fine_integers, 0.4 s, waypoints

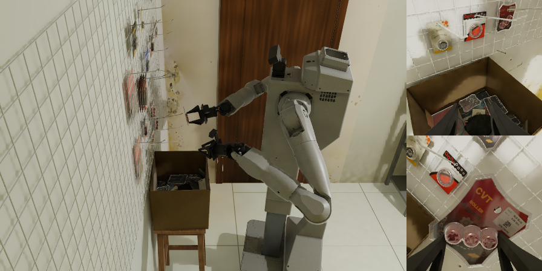R 556 12 1254, 88 47 -9, 41 -64 65, 54. L 426 275 1247, 92 -29 -28, -30 -95 -1, 32. Base. Camera 107 1746 2355, 17 -81 -56, -98 -21 0
55587,1194,125400,18248,12603,20093,5361,42627,27541,124689,23486,-3699,17707,3228,0,0,0

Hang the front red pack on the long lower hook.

56220,1083,125250,18248,12603,20093,4727,42625,27564,124725,23500,-3610,17678,3202,-20,9,14
